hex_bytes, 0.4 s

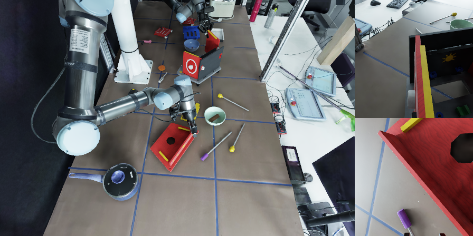R 98 895 520, 23 90 -38, -18 43 89, 41. L 237 798 1289, 32 71 -63, -89 -1 -46, 9. Camera 1024, 1 82 57, 100 -1 0

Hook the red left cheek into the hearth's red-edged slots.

8008008008008008008A07F07F8834800800800FFF
